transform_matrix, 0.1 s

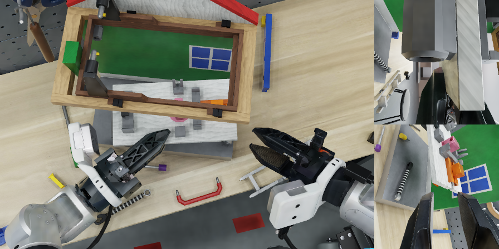R 241 -70 145, 72 61 -32, 53 -18 83, 24. L 283 51 126, 44 -90 2, 1 3 100, 7. Camera 116 59 791, 26 -6 -96, -24 -97 0
right matrix: -0.452 0.525 0.721 0.241 0.768 -0.182 0.614 -0.070 0.453 0.831 -0.321 0.145; gripper: 0.024
left matrix: 0.899 0.011 0.438 0.283 0.437 0.033 -0.899 0.051 -0.025 0.999 0.024 0.126; gripper: 0.007

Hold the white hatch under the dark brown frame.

right matrix: -0.575 0.380 0.725 0.234 0.754 -0.099 0.649 -0.056 0.318 0.920 -0.230 0.141
left matrix: 0.897 0.012 0.441 0.283 0.441 0.032 -0.897 0.054 -0.025 0.999 0.023 0.126; gripper: 0.000
